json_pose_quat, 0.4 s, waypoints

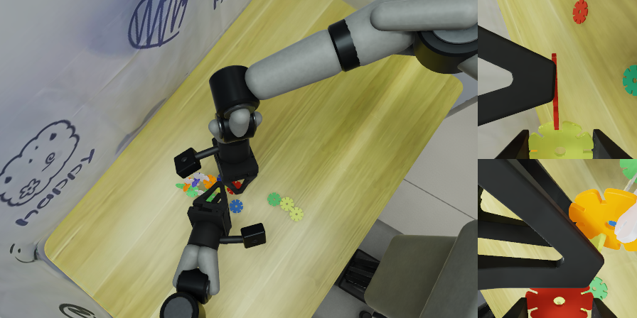R 378 14 159, -31 43 -85, 64 -57 -52, 32. L 399 43 146, 25 -84 -48, -36 38 -85, 31. Camera 330 91 875, 10 -17 -98, -86 -52 0
{"right": {"position": [0.378, 0.014, 0.159], "rotation": [0.269, -0.883, -0.380, 0.061], "gripper": 0.032}, "left": {"position": [0.399, 0.043, 0.146], "rotation": [0.012, -0.222, 0.832, -0.509], "gripper": 0.031}}

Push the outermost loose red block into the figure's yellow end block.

{"right": {"position": [0.377, 0.016, 0.155], "rotation": [0.273, -0.883, -0.377, 0.060], "gripper": 0.028}, "left": {"position": [0.399, 0.044, 0.145], "rotation": [0.012, -0.221, 0.831, -0.511], "gripper": 0.000}}
